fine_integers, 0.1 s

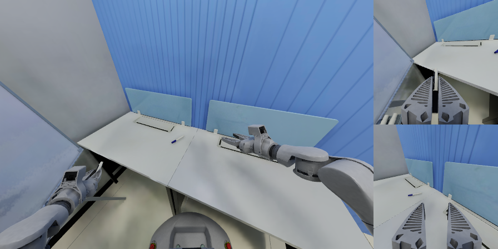R 520 -231 230, 82 34 -46, 38 -92 0, 75. L 357 479 150, 79 33 -52, 22 -94 -26, 16. Base. Camera 54 23 664, 81 -1 -59, -1 -100 0
52010,-23119,22971,-24747,-4929,-15091,7474,35690,47916,15025,-24740,-1079,-13128,1615,0,0,0

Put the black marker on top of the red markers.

51994,-23112,22968,-24742,-4941,-15071,7616,33900,48887,15529,-24620,-995,-13230,1104,0,0,0
